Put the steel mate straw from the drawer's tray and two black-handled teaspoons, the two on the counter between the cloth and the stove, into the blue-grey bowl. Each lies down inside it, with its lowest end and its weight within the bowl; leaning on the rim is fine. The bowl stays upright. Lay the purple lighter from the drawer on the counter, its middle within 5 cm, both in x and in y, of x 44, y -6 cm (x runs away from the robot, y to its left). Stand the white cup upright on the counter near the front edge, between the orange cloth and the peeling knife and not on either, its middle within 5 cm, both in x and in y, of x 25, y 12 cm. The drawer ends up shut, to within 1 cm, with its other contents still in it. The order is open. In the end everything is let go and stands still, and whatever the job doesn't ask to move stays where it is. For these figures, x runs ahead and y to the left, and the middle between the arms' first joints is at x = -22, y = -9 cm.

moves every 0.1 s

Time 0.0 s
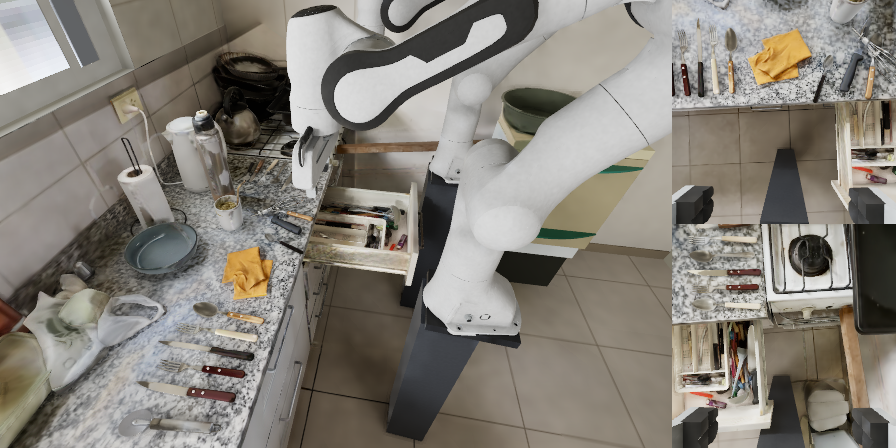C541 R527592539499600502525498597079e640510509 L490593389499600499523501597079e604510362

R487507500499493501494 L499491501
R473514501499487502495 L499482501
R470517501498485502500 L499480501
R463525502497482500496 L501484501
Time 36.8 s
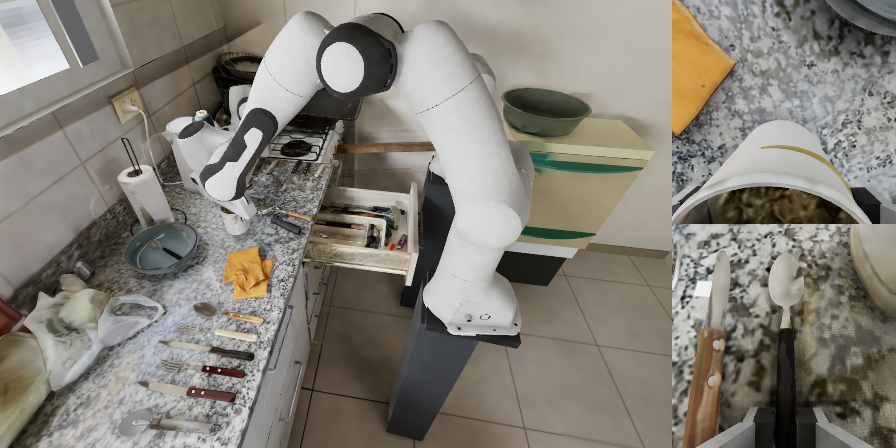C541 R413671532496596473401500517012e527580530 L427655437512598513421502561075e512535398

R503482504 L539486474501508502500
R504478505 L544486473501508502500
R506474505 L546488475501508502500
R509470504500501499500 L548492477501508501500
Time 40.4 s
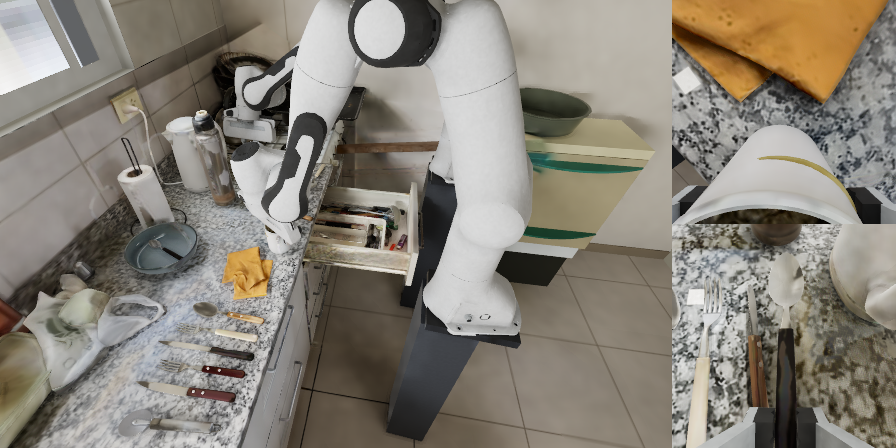C541 R419656535492596475404500528012e531559531 L459661422513598512431500572075e523522392

L503499499
R502499499 L503499499
R502499499 L502499499
L502499499
L502498500
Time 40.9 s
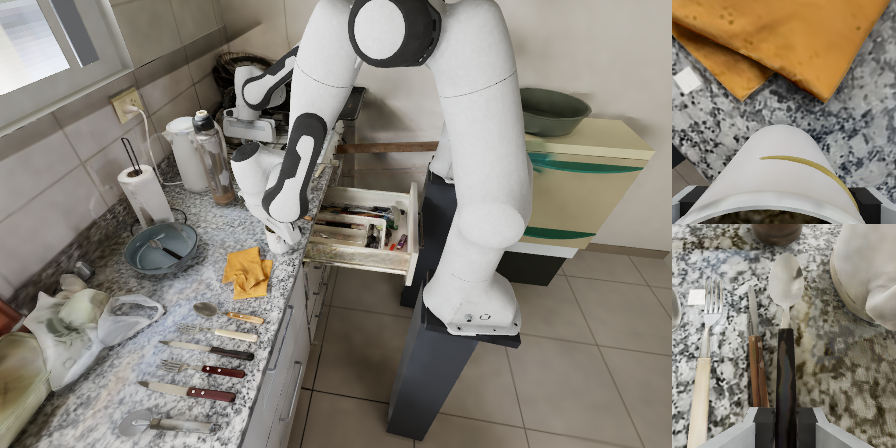C541 R419656534493596475404500528012e531559531 L459661422513598512431500572075e523522392

L501498500
L501498500
R496508497499498500500 L498498497
R492517493499496500500 L494498494
R487525490500494500500 L490497490
R484531489500494500500 L486497487
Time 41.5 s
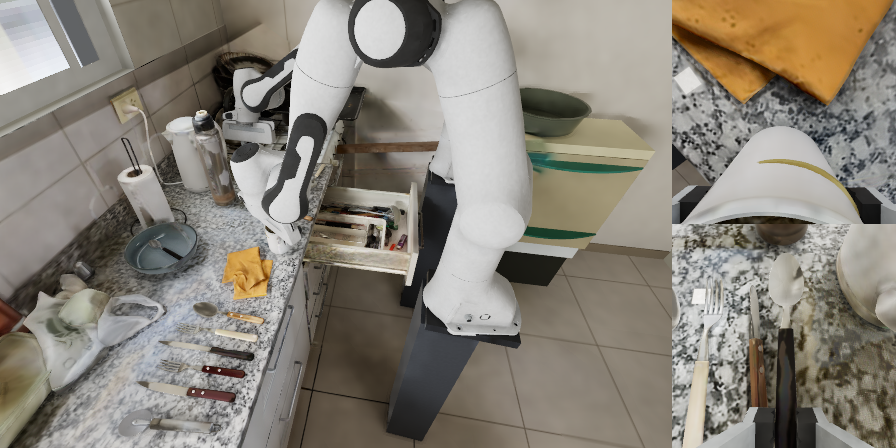C541 R418659532495596474403501524012e530562530 L459661421513598512431500572075e523522392

R485531492500495501500 L480497482
R487527496500496501500 L475496479
R491522500 L477495482
R494518501 L480495486
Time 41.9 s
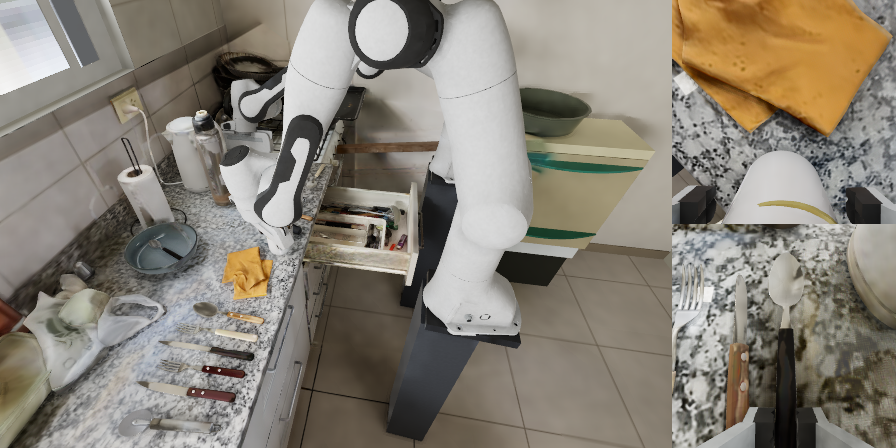C541 R416667530496596473402502522012e528571529 L454659416513598513431500572075e522522390

R495511502 L485487491
R496506502 L488479494
R496503501 L490467496
R497501501 L492459495
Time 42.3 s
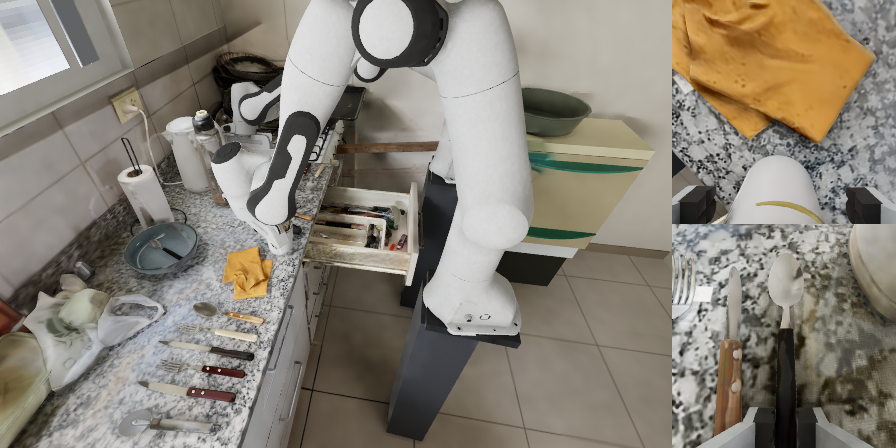C541 R415668530495596473402501521012e527573529 L451655415514598514430499572075e523520389

R498501501 L494457495
R499502502 L496460494497500501500
R499502502 L497469494497500501500
R502502502 L499481494496499501500
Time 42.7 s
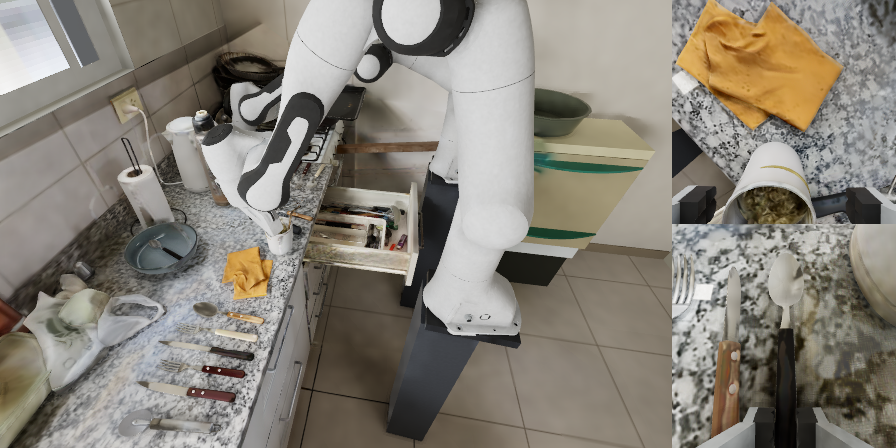C541 R415669530495596473402501520012e527574529 L450644415513598516432498573075e528516386

R504501501 L501491495496499501500
R506500500 L502497495495499500500
R508500499 L502498495495499500500
R511500498 L501498495495499500500
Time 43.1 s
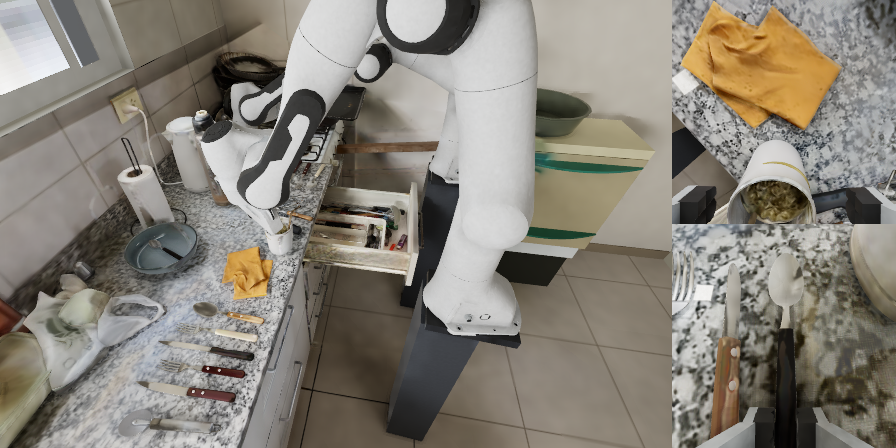C541 R415669531495596473402501520012e527574530 L450644415513598515432498573075e529515386

R513499497 L500497496495498500500
R514498497 L500497497496498500500
R515496497 L500497498
R517493498 L500497499
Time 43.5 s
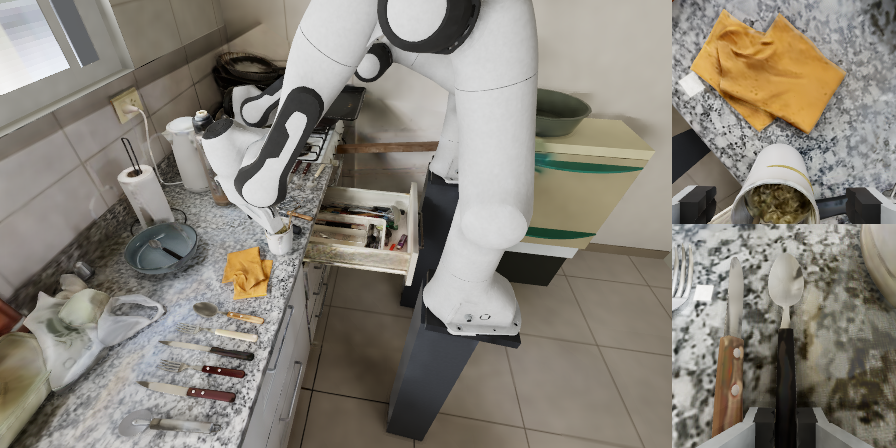C541 R416671530495596473402501520012e527573530 L450643414513598512431501572075e530515386

R518491498 L500498499
R517491499
R515491499
R513491500
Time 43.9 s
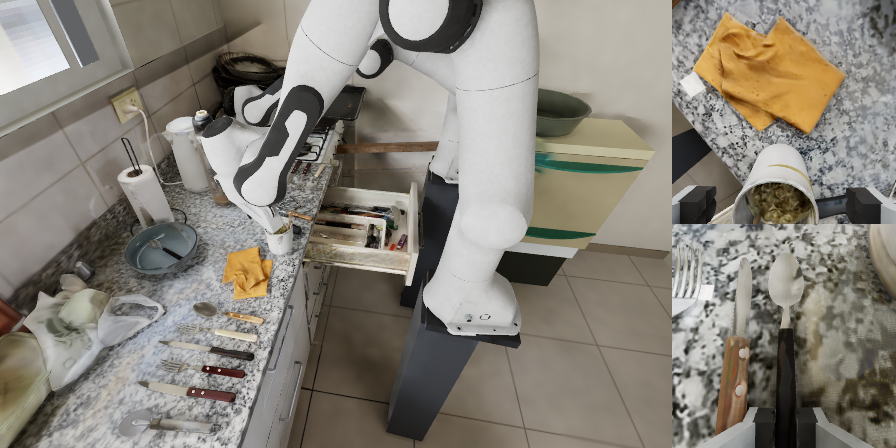C541 R418671530495596473402501520012e528571530 L450643414513599511430501572075e530515386

R511492500
R512494499
R514499498
R516506496500500497500
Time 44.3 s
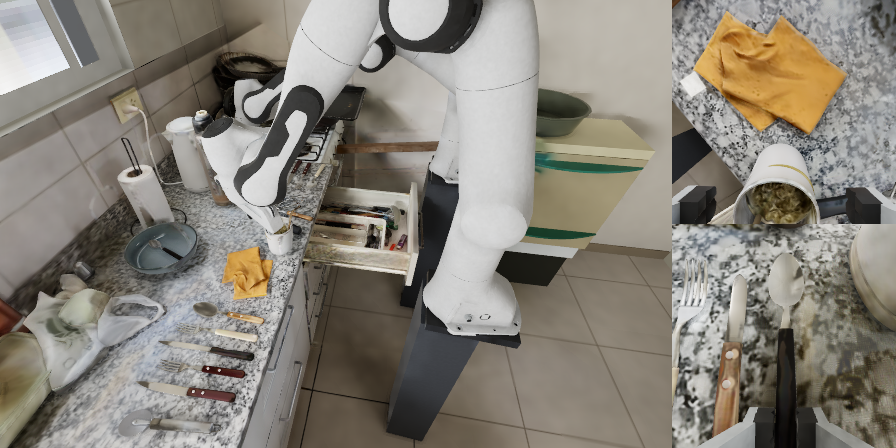C541 R417665530492596474402498520012e529567530 L450643413513598511430501572075e530515386

R515513496500500497500
R512515497
R506512498
R501506499
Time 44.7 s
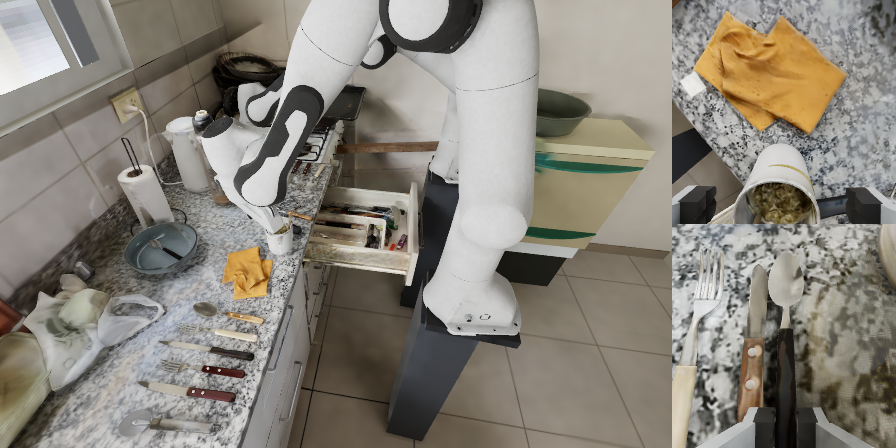C541 R421669530495596474402500520012e529565530 L450643413513598511430501572075e530515386

R497500500
R496499500
R496499500
R496499500
R496499500
R496500500
R497500500
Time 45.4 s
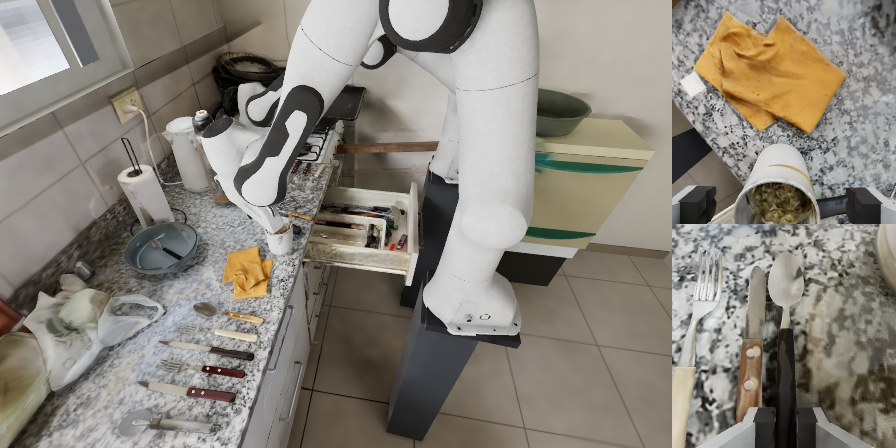C541 R421668530494596474402500521012e529564530 L450643413513598511430501572075e530515386

R498501500
R499502500
R499503500
R499503500
R500489504
R502475507
R505470507
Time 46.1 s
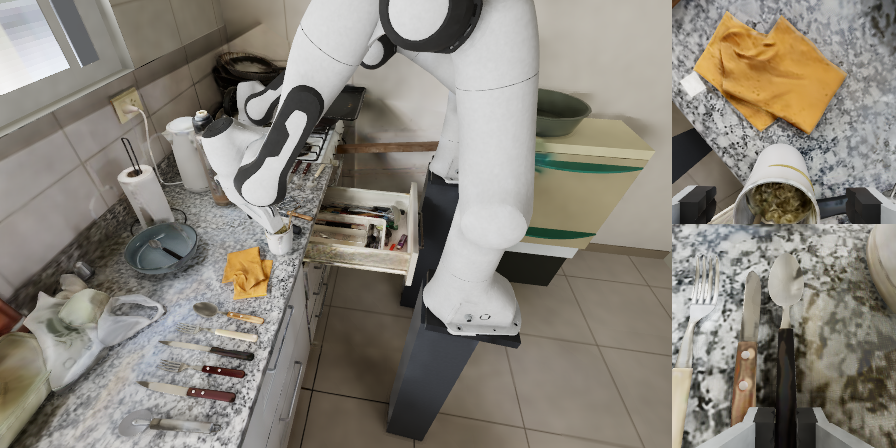C541 R420666530493596474402499521012e529564530 L450643413513598511430501572075e530515386

R510468505500501498500
R517471500499505498500
R523477495499509497500
R535484486500516497500
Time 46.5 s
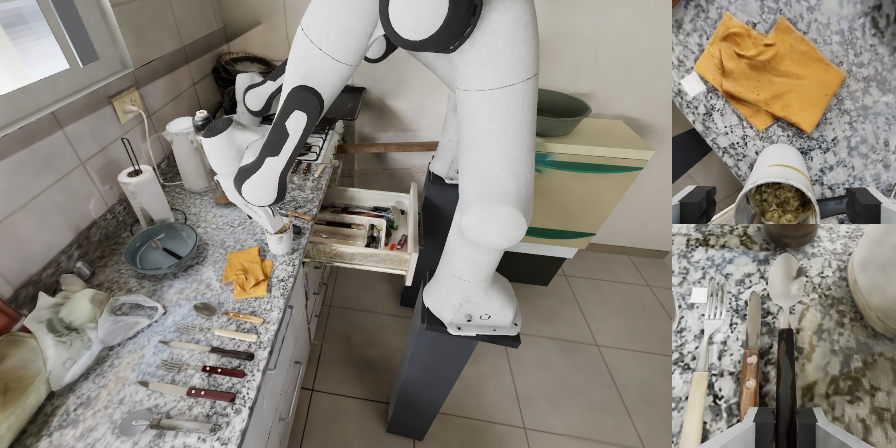C541 R420660529492596473403499524012e531559530 L450643413513598511430501572075e530515386

R543488478501521498500
R541490478501518498500
R545490473502519498500
R546489471502521498500
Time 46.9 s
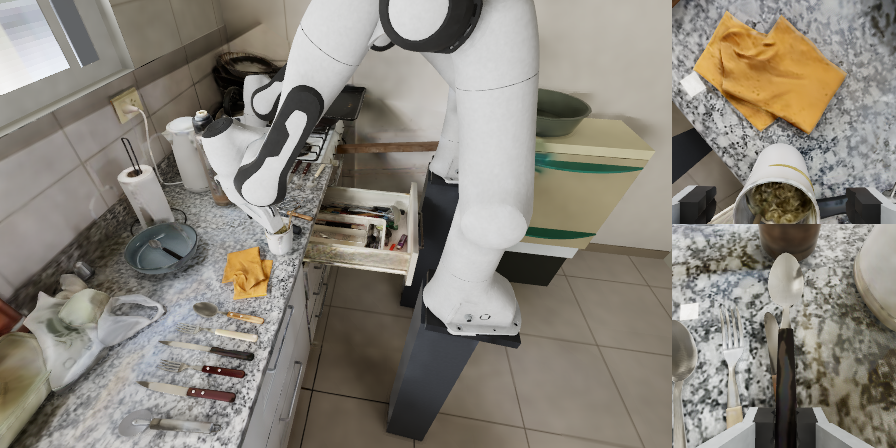C541 R426659522488596474409500541012e534550526 L450643414513598511431501572075e530515386

R541489478502519498500
R540490473502519498500
R538491470502519499500
R535492471502517499500
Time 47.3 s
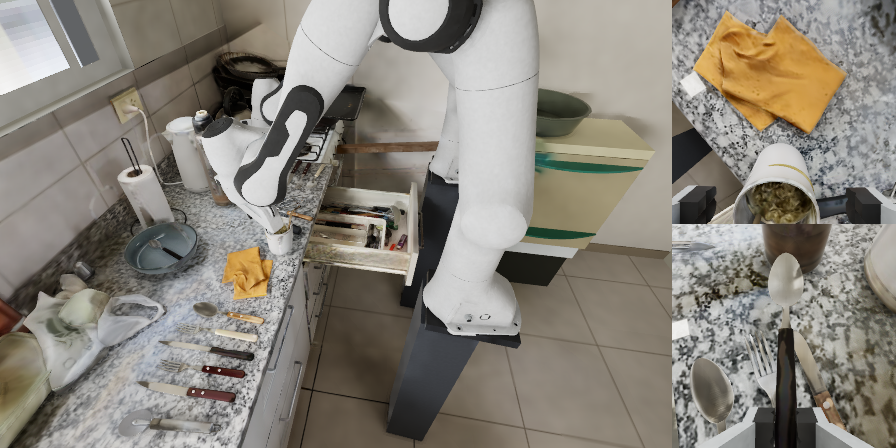C541 R433659512484596477417500556012e537544520 L450643414513598511431501572075e530515386

R532493465502516499500
R529494462501516499500
R526494463501516499500
R524495461501516499500
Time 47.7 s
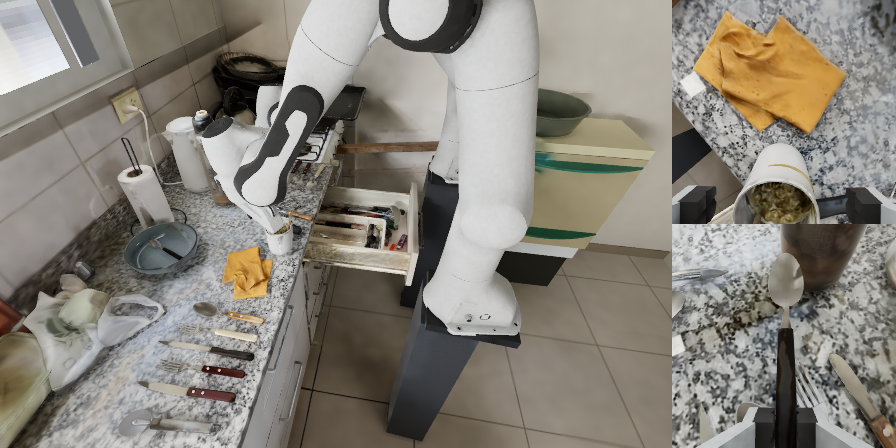C541 R437659499482596479426501568012e538541513 L450643414513599511431501572075e530515386

R522495460502516499500
R521495462502515500500
R519498466501514500500
R517502471501513500500
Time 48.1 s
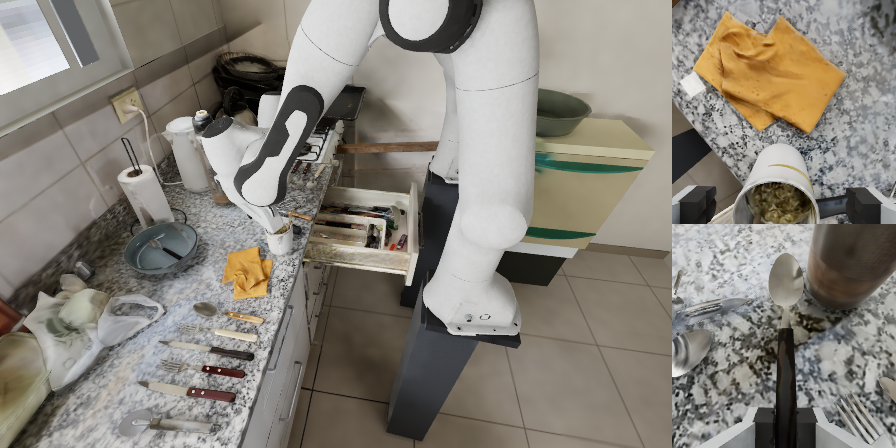C541 R440660486480596482436501577012e540541505 L450643414513599511431501572075e530515386

R514507483501509500500
R511511492501506500500
R507517500501504500500
R505520504501504500500
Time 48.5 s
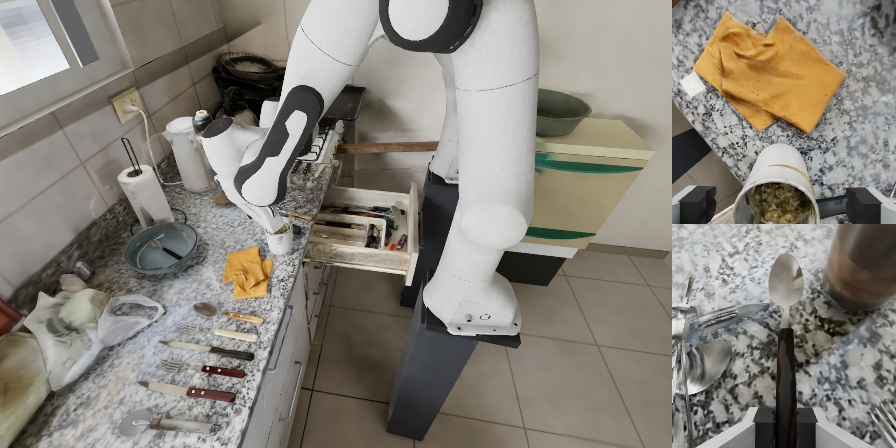C541 R442663481480596483439501579012e540541501 L450643414513599511430501572075e530515386

R503520503501503500500
R502518502501503501500
R500512501500503501500
R499509500
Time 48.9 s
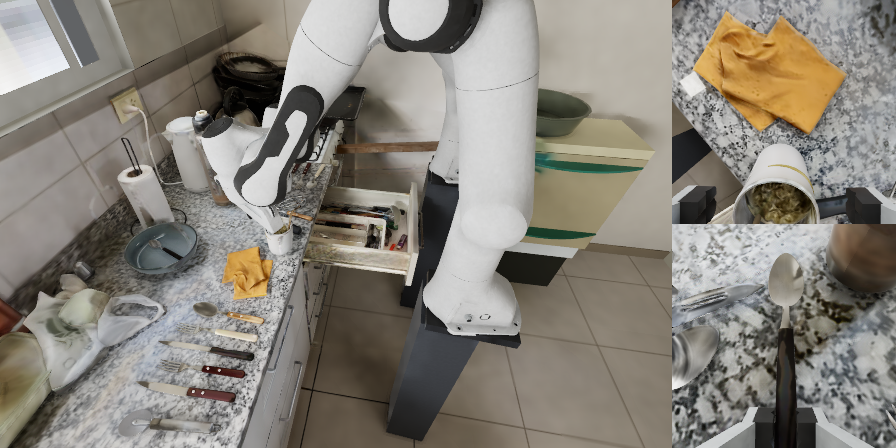C541 R443667482480597484439500580012e538544501 L450643414513599511430501572075e530515386

R499507499
R499507499
R500508499
R500509499
